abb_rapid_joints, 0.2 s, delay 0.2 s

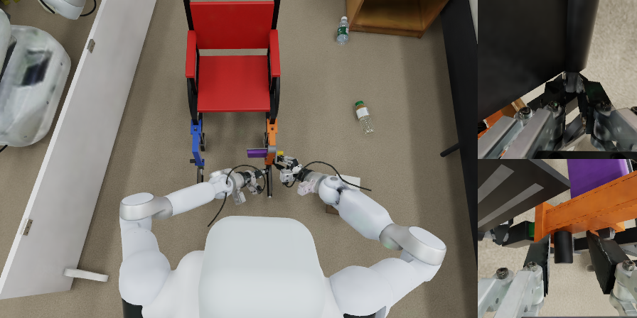R joints -25 41 -45 79 -13 13 0, 518 -105 175, 55 67 -50, 66 2 75, 32. L joints 19 -67 59 -63 62 -2 -2, 501 -88 84, 45 -68 -58, -4 63 -78, 12. Camera 45 21 1440, 35 2 -94, 6 -100 0
T_ROB_R: MoveAbsJ [-25.0,40.9,-45.3,79.4,-13.0,13.1,0.0], vmax, fine, tool0;
T_ROB_R: g_MoveTo 31.7;
T_ROB_L: MoveAbsJ [19.2,-67.4,58.9,-63.4,61.6,-1.9,-1.8], vmax, fine, tool0;
T_ROB_L: g_MoveTo 12.3;

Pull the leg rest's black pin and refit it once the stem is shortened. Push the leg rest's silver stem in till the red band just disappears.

T_ROB_R: MoveAbsJ [-25.5,39.2,-45.3,80.9,-12.6,13.4,-0.2], vmax, fine, tool0;
T_ROB_R: g_MoveTo 33.7;
T_ROB_L: MoveAbsJ [19.1,-67.5,58.9,-63.4,61.6,-1.9,-1.8], vmax, fine, tool0;
T_ROB_L: g_MoveTo 0.0;
